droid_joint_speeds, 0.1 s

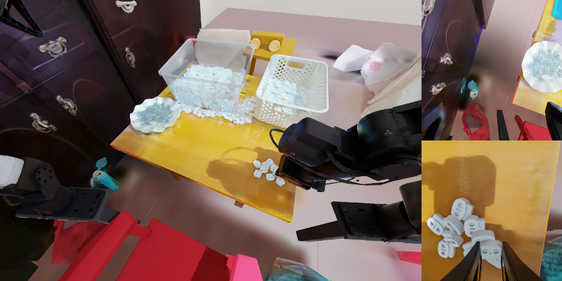R joints 73 78 32 -29 12 91, 104 -181 25, 27 18 -95, -31 -91 -27, 22. L joints 13 78 98 -84 5 12, 277 450 313, 45 1 -89, 0 -100 -1, 98. Camera -80 -1 425, 59 6 -81, 6 -100 -2

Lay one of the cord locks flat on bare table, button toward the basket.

[0.00, -0.14, 0.26, -0.40, 0.00, 0.00, 0.82, 0.00, 0.00, 0.00, 0.00, 0.00, 0.00, 0.00]
